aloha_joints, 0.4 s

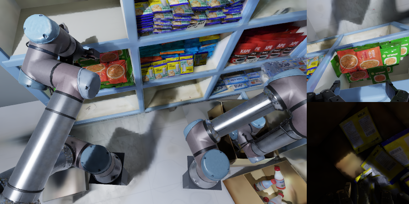R joints 22 -35 134 -200 -93 -31, 272 -607 120, 2 -20 -98, 60 79 -15, 49. L joints 73 -126 113 -103 -81 -15, 376 315 753, 48 1 -88, -1 100 1, 88. Camera -155 -2 1346, 48 3 -87, 5 -100 0
[1.270, -2.206, 1.967, -1.805, -1.415, -0.263, 1.00, 0.386, -0.610, 2.343, -3.490, -1.629, -0.534, 0.56]

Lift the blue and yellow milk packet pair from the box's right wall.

[1.270, -2.206, 1.967, -1.805, -1.415, -0.263, 1.00, 0.369, -0.643, 2.343, -3.424, -1.583, -0.546, 0.57]
